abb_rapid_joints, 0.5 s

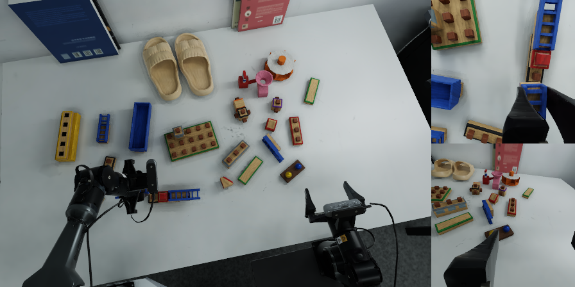R joints -1 0 2 -4 23 -1, 172 -310 122, 92 -7 -38, -3 -99 11, 100. L joints -11 93 -57 -17 56 90, 280 187 79, 1 -24 -97, -100 7 -3, 31. Camera 118 13 930, 29 -6 -96, -19 -98 0
T_ROB_R: MoveAbsJ [-1.1,0.2,2.1,-4.0,22.8,-1.1], vmax, fine, tool0;
T_ROB_R: g_MoveTo 99.8;
T_ROB_L: MoveAbsJ [-11.2,92.7,-57.4,-16.9,56.1,90.4], vmax, fine, tool0;
T_ROB_L: g_MoveTo 31.2;

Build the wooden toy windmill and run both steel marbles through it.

T_ROB_L: MoveAbsJ [-14.1,92.6,-53.8,-18.4,55.1,94.3], vmax, fine, tool0;
T_ROB_L: g_MoveTo 17.6;
